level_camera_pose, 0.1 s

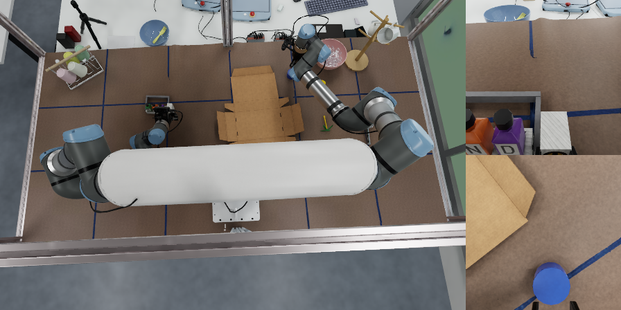R 356 1511 914, 0 100 0, 54 0 84, 34. L -390 1571 646, 3 68 73, 100 0 -4, 30. Camera 1628, -1 97 23, 100 1 0
R589878479500600500554500584034 L403893411503568573600500496030

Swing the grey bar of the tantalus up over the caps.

R588876478500600500554500584034 L403890411503568573600500497000
